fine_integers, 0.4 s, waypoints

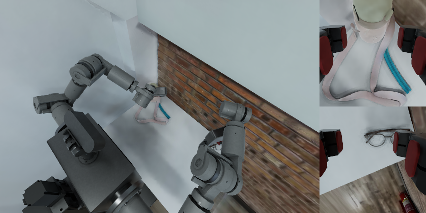R 545 -293 125, 2 4 -100, 89 -45 0, 106. L 540 256 147, 36 39 -85, 73 -69 -1, 106. Camera 86 -283 1106, 37 38 -85, 72 -69 0
54509,-29313,12515,-26528,-16404,-640,10600,53968,25614,14680,-25908,-11111,-7476,10600

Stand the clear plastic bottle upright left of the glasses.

54512,-29321,12515,-26528,-16408,-639,10600,56524,28438,9744,-25926,-11133,-7452,10600
